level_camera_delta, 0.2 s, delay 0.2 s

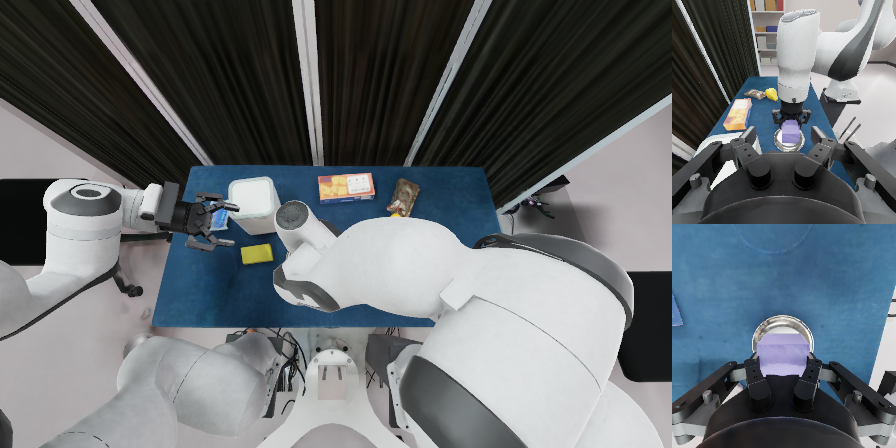R -86 804 204, -1 100 0, 1 0 -100, 60. L -253 610 230, 87 48 0, 1 -1 -100, 85. Camera 875, 1 93 36, 100 -1 0

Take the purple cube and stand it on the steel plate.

R501498501500500500525 L500500500500500500501
